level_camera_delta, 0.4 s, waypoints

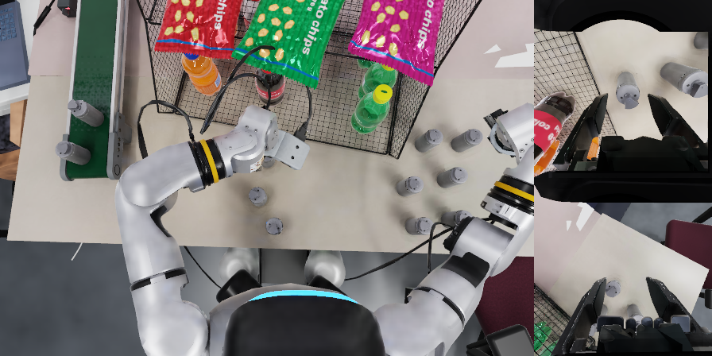R 405 587 181, 50 82 27, 47 0 -88, 59. L -39 643 167, 2 100 -1, -42 0 -91, 59. Camera 707, -5 98 18, 100 5 0

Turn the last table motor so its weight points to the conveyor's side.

R500500500500500500501 L505456400487495473501
